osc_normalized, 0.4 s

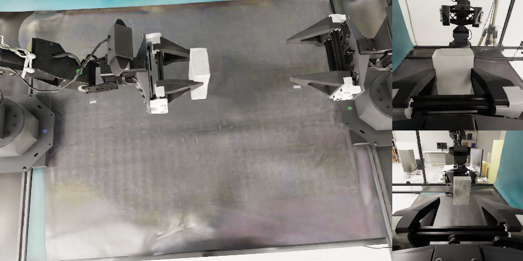R 4 -178 300, 1 100 4, 100 -1 3, 67. L 19 1 254, 5 -99 -9, -100 -5 1, 47. Camera -282 13 816, 31 -1 -95, -7 -100 -1

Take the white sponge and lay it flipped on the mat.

[-0.004, -0.008, 0.005, -0.004, -0.003, 0.002, -0.99, 0.023, -0.022, -0.257, 0.427, 0.010, 0.027, -0.09]
